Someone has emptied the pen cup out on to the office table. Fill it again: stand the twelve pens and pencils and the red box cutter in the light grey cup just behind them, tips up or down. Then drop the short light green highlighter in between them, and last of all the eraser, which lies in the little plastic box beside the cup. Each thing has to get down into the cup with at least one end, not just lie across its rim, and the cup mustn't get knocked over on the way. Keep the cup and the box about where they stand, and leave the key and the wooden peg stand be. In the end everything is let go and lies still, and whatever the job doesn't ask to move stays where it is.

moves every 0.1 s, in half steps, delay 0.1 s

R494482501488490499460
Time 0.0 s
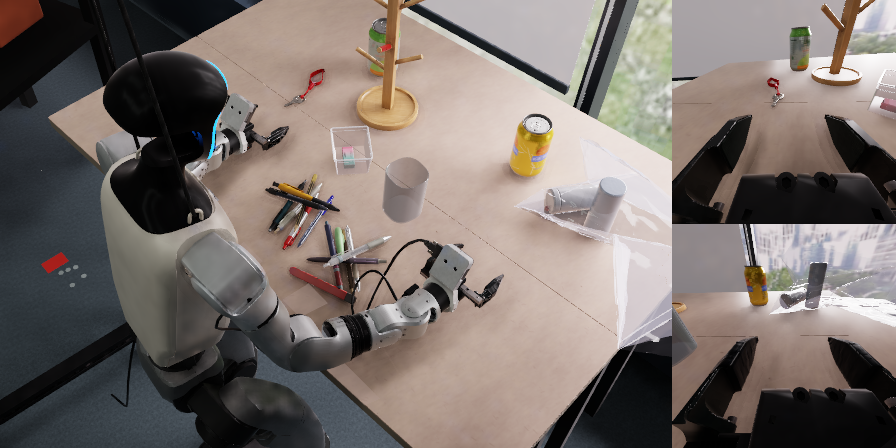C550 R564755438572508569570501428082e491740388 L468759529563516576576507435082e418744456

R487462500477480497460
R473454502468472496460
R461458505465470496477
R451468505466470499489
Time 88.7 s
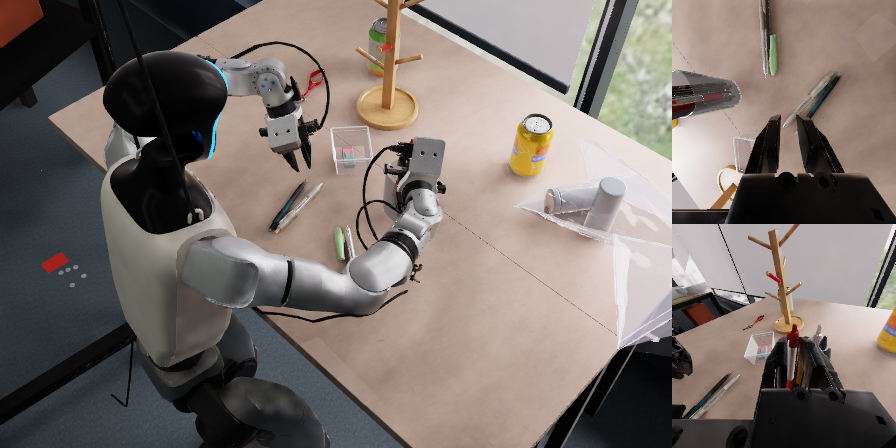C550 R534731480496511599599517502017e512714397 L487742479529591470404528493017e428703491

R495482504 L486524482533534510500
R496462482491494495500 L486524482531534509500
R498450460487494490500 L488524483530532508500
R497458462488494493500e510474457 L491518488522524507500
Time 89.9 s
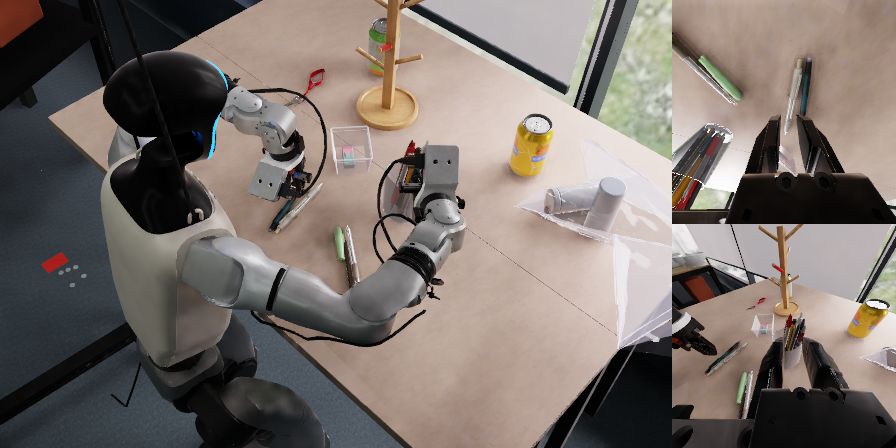C550 R537721458492528596600507506019e513702378 L484751472510599504412507546017e438702490

R506514439487494490500 L495520494521522506500
R501510466492494494500 L497512500515512504500
R500512470494496495500 L500506500509506502500e512482497
R500514470494496495500 Le508478499
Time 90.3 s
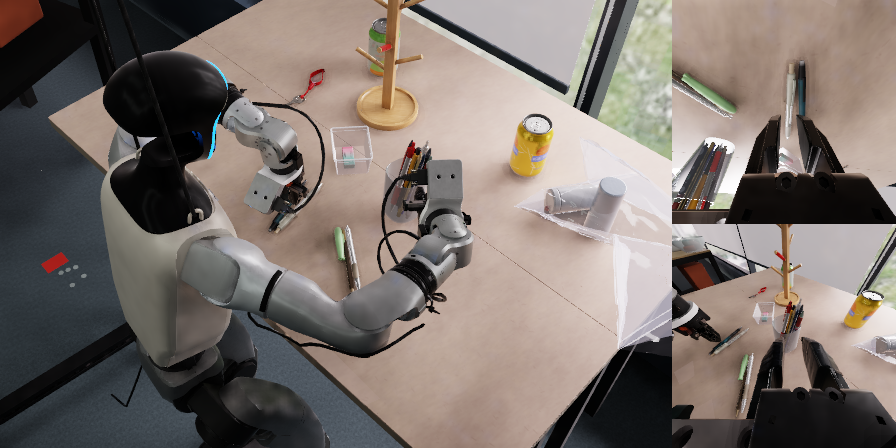C550 R538722450490533594600504509019e512700373 L483754471508599512416500555017e441703490

R503514467491498495500 L497502498
R502514474492496497500 L491506495
R501514478494496498500 L497502498
R503516477494498498500
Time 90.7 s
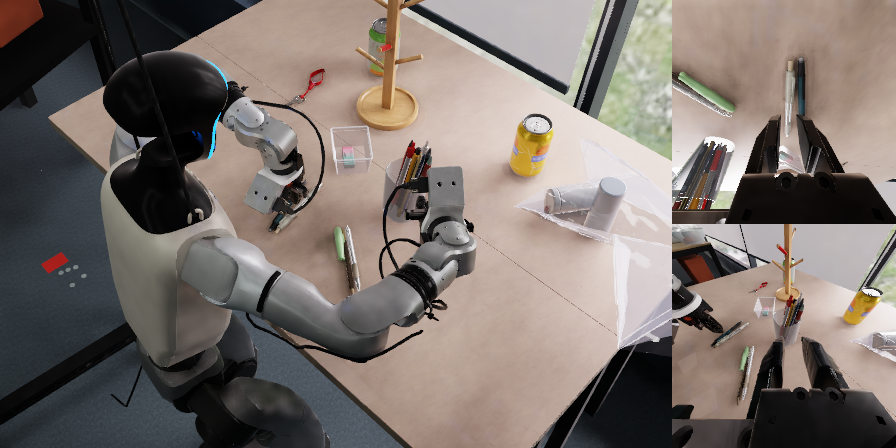C550 R539723445489536593599502511019e511699371 L483754471508599514417499555017e442700490

R503514477494500498500
R503514477494500495500 Le504484498
R502512481495498496500 Le506482499
R501512486
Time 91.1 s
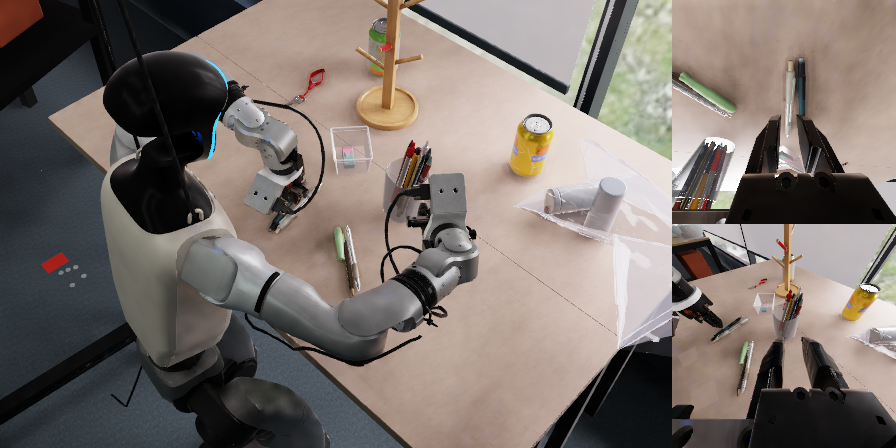C550 R540724442490537592599501510019e510698370 L483754471508599514417499555017e442700490

R499512492 L496504499
R500512493
R500510493
R500510493
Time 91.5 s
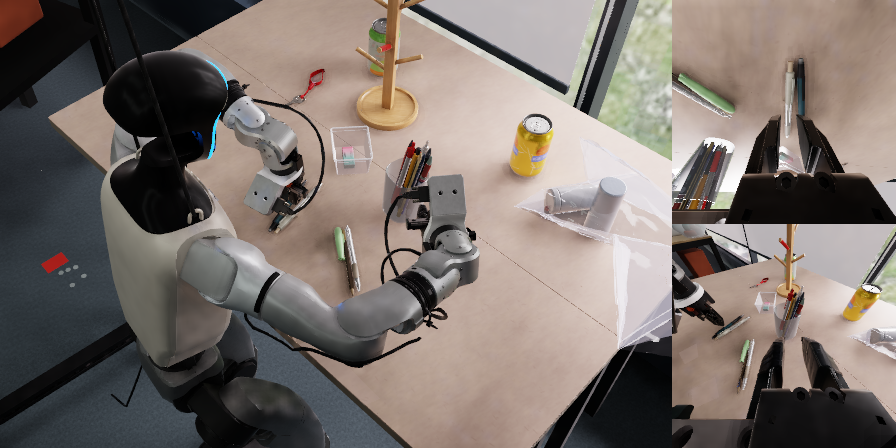C550 R539724442489537592599500512019e510698369 L483754471508599514417499555017e442698490

R500510493
R501508496
R501506498
hold
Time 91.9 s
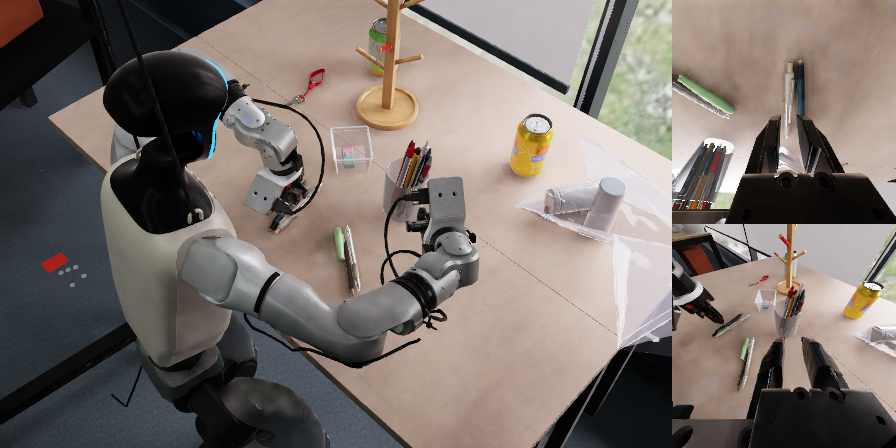C550 R539725441489539592599500512019e510698369 L483754471508599513417499555017e442698490

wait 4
L500506500
L500512500
L502516501497500500500
L503520502
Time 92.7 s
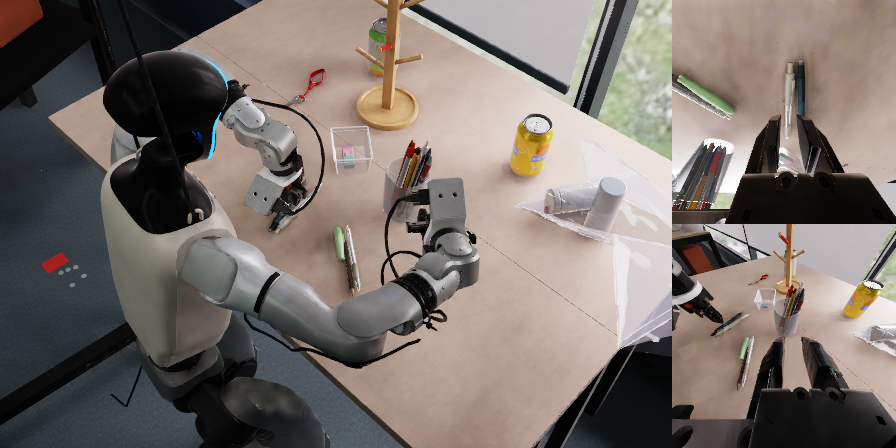C550 R539725441489539591599500512019e510699369 L483755471508599513417499555017e442698490

L504520505
L502518504
L502518504
L502518504
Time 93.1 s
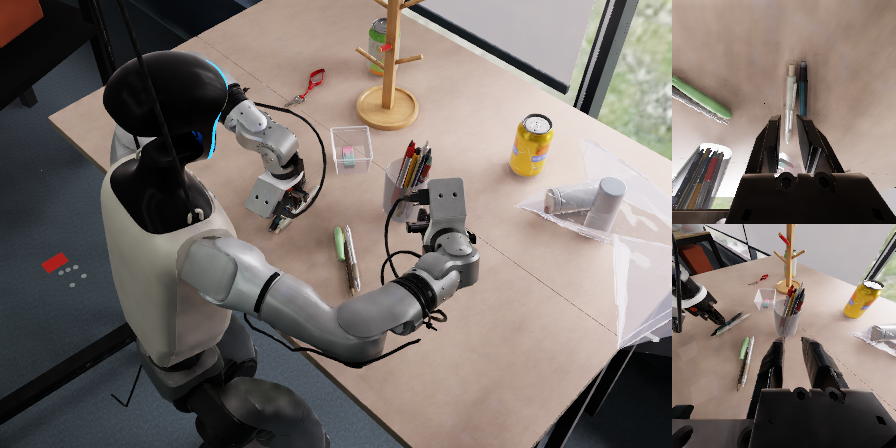C550 R539725441489539591599500512019e510699369 L483757471507599512416500555017e442700489

L502520504
L502520504
L500516503
L502516504
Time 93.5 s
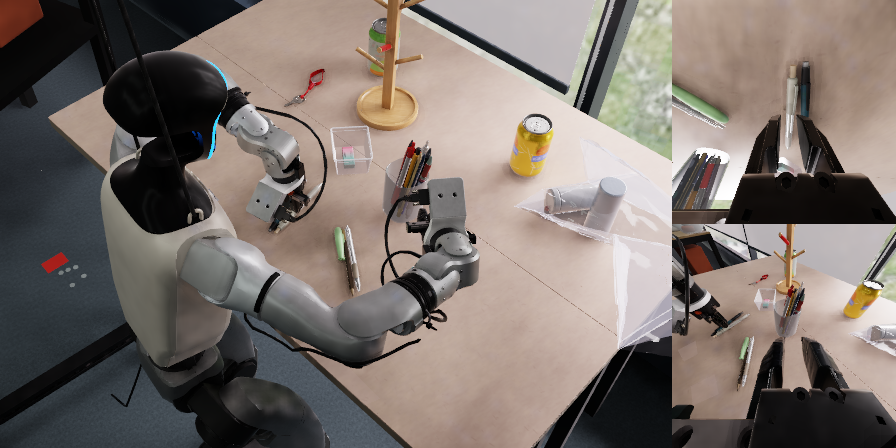C550 R539725441489539591599500512019e510699369 L483760472507599512416500555017e443701489

L502518504
L502520504
L500518503
L500516503
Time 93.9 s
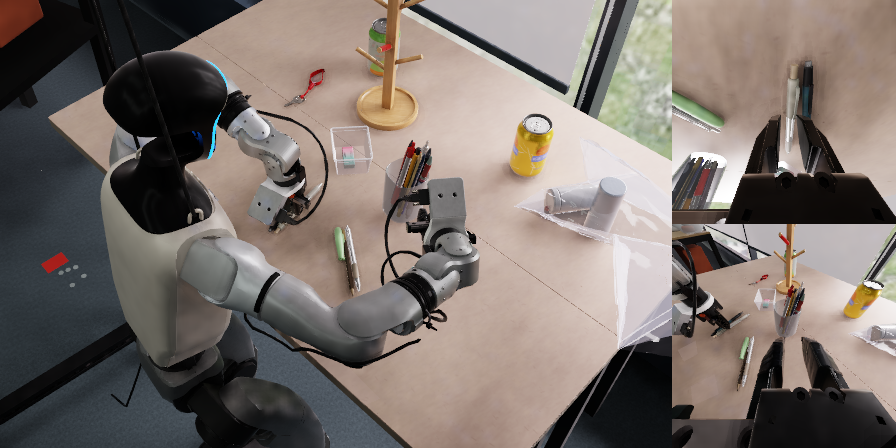C550 R539725441489539591599500512019e510699369 L484763472507599512416500555017e443702489

L500514503
L500512503
L500508500
L500506500
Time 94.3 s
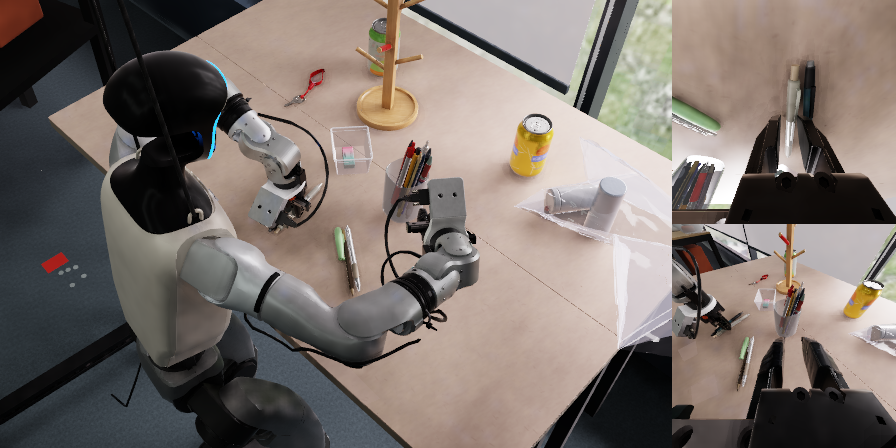C550 R539725441489539591599500512019e510699369 L484764472507599512416500555017e443703489

L500504500
L499504502
L499504502
hold
hold
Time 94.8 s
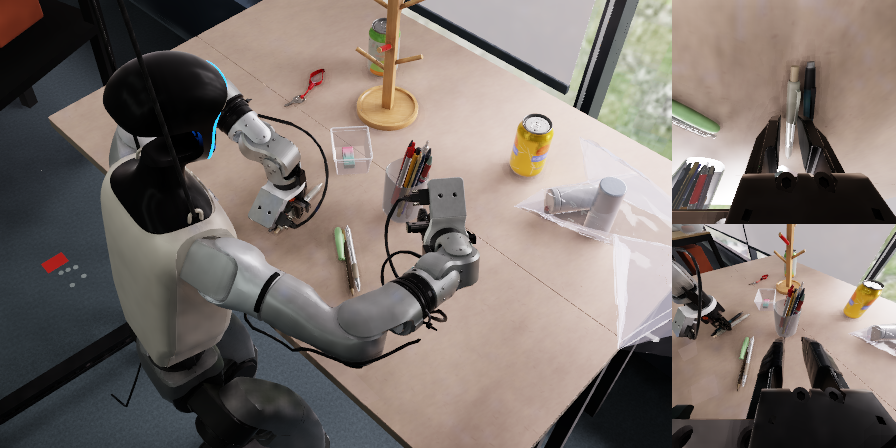C550 R539725441489539591599500512019e510699369 L484765472507599512417500555017e444704489

hold
hold
R485504506497488490500
R471510511495474481500
R461514515495466474500 L500500500500502500491
